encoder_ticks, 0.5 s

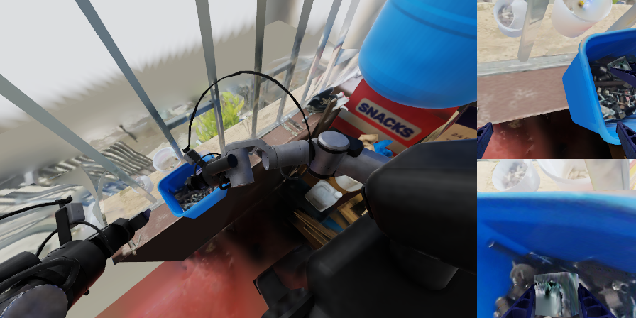R joints -96 -4 61 -57 -57 53 -31, 484 273 111, 49 55 -68, 43 -83 -36, 33. L joints -9 77 42 -95 94 95 83, 391 448 244, 59 -28 -76, -7 -95 29, 103. Camera 157 239 733, 44 -26 -86, -51 -86 -1
952,2004,2747,1397,1402,2646,1698,33,1950,2926,2524,963,3116,3125,2995,103

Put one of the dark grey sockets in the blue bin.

942,2009,2772,1422,1382,2623,1697,0,1950,2926,2524,963,3116,3125,2995,103
